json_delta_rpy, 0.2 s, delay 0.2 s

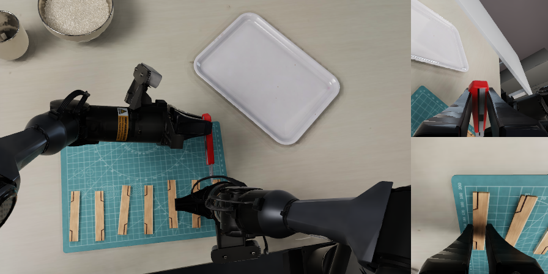R 153 -141 17, 23 -4 -97, 9 100 -2, 14. L 268 -118 108, -7 -97 -24, -63 -14 76, 16. Camera -2 -1 850, 31 -15 -94, -16 -98 10

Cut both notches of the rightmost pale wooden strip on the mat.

{"right": {"position": {"x": 0.5, "y": 0.7, "z": -1.4}, "rotation": {"roll": -0.1, "pitch": 0.2, "yaw": 2.5}, "grip": 0.00}, "left": {"position": {"x": -2.3, "y": -1.9, "z": -4.2}, "grip": 0.00}}
